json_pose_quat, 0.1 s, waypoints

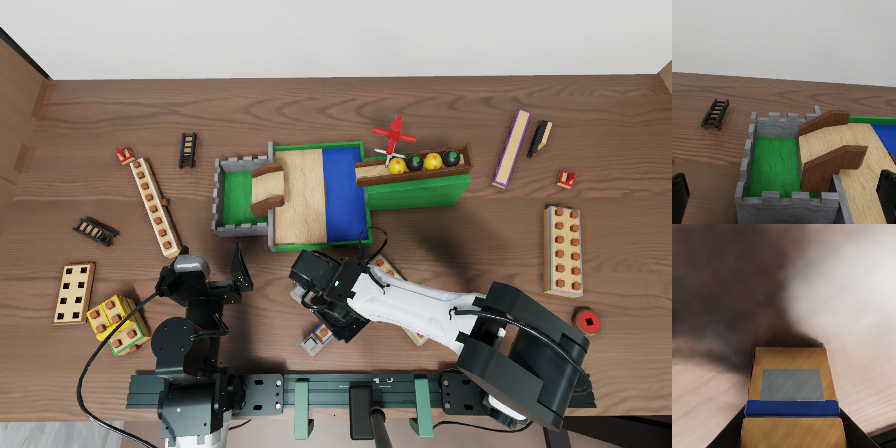R 131 55 29, -19 17 -97, -73 -68 2, 31. L 240 263 183, 99 5 -14, 6 -100 6, 91. Camera 60 37 806, 34 2 -94, 0 -100 -2
{"right": {"position": [0.131, 0.055, 0.029], "rotation": [0.040, -0.909, 0.395, 0.123], "gripper": 0.031}, "left": {"position": [0.240, 0.263, 0.183], "rotation": [0.001, 0.754, 0.041, 0.656], "gripper": 0.091}}

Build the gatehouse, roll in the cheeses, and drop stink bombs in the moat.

{"right": {"position": [0.128, 0.048, 0.054], "rotation": [0.051, -0.910, 0.394, 0.118], "gripper": 0.018}}
